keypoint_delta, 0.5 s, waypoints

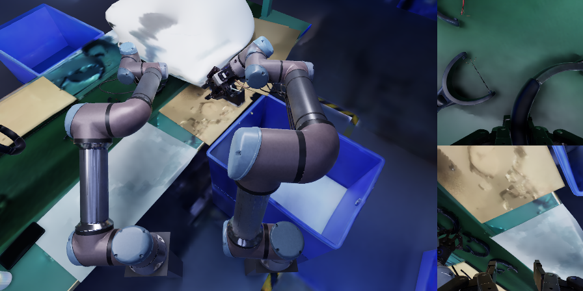R -51 762 734, -70 71 -2, 25 22 -94, 50. L -411 1028 979, 2 100 3, 23 -4 97, 21. Camera 1048, 0 85 52, 100 0 0

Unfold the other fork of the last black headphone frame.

R500500500500500500500500500 L500498500505499518496500480
